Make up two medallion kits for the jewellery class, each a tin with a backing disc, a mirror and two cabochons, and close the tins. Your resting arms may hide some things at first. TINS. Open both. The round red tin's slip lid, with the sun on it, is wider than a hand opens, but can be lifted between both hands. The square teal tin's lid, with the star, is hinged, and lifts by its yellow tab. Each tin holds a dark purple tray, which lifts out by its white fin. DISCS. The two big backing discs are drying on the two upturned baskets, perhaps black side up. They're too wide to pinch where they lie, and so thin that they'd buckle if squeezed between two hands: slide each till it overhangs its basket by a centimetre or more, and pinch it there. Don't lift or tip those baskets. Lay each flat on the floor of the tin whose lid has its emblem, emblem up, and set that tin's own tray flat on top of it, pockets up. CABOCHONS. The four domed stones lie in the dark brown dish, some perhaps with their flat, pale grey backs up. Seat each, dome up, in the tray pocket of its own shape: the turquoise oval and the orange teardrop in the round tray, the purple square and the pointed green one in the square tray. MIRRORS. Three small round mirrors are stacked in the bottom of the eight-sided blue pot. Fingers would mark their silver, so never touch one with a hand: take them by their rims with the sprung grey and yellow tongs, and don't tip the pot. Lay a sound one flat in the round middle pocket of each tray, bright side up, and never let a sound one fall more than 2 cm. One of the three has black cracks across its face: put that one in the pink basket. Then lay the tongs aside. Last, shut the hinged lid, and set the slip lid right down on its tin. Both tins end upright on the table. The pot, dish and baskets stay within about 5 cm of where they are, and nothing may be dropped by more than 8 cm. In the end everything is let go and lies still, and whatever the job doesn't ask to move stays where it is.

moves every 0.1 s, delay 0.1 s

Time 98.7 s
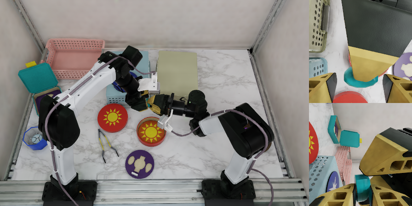C559 R496695362401500517500400502016 L499697364551584484493486401052

L499498499
hold
L499500498
L498500498
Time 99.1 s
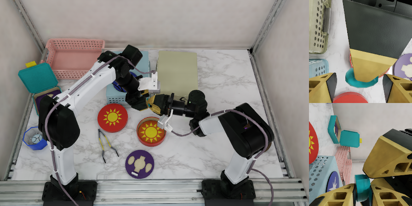C559 R496695362401500517500400502016 L500696364552584484492487401052

L499500498
hold
hold
hold
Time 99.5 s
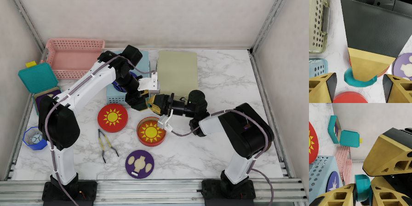C559 R496695362401500517500400502016 L500696364552584484492486401052

hold
L500500500501499500460
L500500500501499500460
L500500500501499500464
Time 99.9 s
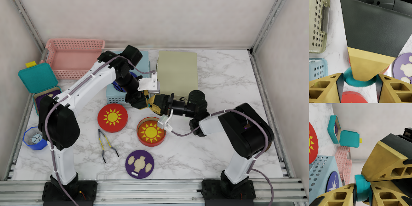C559 R496695362401500517500400502016 L499696364552584484492486401036

L500500500501499500465
L500500500501500500465
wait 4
R500500500500500501514
R500500500500500501513
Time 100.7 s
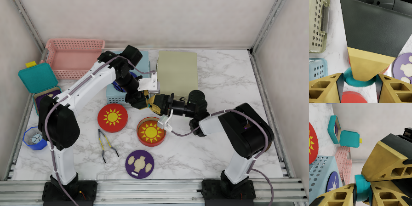C559 R496695362401500517500400502016 L499696364552584484492486401036

R500500500500500501511
R501502500 L499497502
R500502500 L499497502
R500502500 L499498502
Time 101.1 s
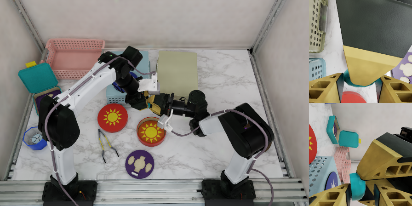C559 R496694362401499517501400501028 L499697363551584483492485401036

R501502500 L499498502
R501502500 L500498502
R506502498500499499500 L500498502
R512502495500498499500 L500499502
R519502493 L500499502
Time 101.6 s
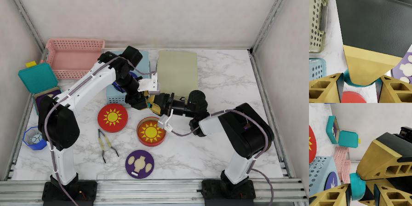C559 R497694362401499517501400501028 L499697363551584483492485401036

R525502490500497499500 L500499502
R529501491498498499500 L500499502
R532502493496500500500 L500499502
R534511495479507500500 L496489503
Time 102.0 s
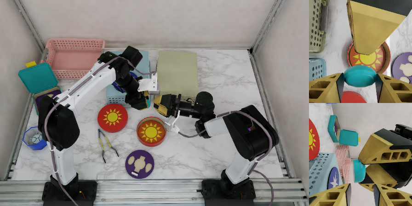C559 R504694361402499518502400501028 L499697363551584483492485401036

R535519497463514500500 L493480505
R534521496456518502500 L497490498506503499490
R535525498453521502500 L499509487509507499490
R536530499452523502500 L495529471508509502490
